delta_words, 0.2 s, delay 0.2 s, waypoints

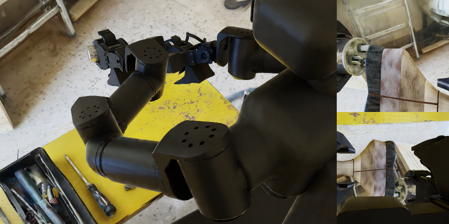R -50 1031 917, -80 47 36, -18 -77 61, 45. L -207 998 905, -53 59 61, 18 78 -59, 51. Camera 1168, 0 82 57, 100 0 0

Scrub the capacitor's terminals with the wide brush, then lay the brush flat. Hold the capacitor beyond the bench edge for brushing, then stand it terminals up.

R left 3 up 17 away 12 tipaway 0 close 45 L right 0 tipaway 0 close 42
